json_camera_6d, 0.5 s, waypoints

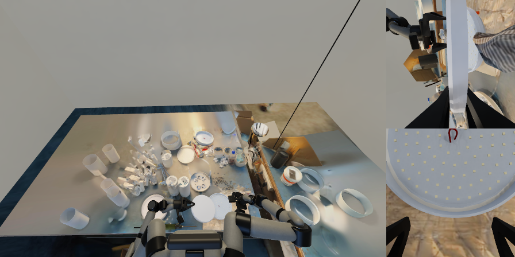R 287 549 1121, -48 63 61, -5 -71 70, 89. L -3 505 1040, 93 16 32, -34 65 68, 15. Camera 1234, -2 -69 -72
{"right": {"position": [0.287, 0.549, 1.121], "rotation": [-0.874, -0.305, -0.378, -0.052, -0.715, 0.698], "gripper": 0.089}, "left": {"position": [-0.003, 0.505, 1.040], "rotation": [0.101, 0.741, -0.664, -0.343, 0.653, 0.676], "gripper": 0.015}}

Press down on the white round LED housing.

{"right": {"position": [0.278, 0.553, 1.127], "rotation": [-0.876, -0.306, -0.374, -0.045, -0.719, 0.694], "gripper": 0.090}, "left": {"position": [0.091, 0.484, 1.067], "rotation": [0.107, 0.793, -0.600, -0.341, 0.596, 0.727], "gripper": 0.000}}
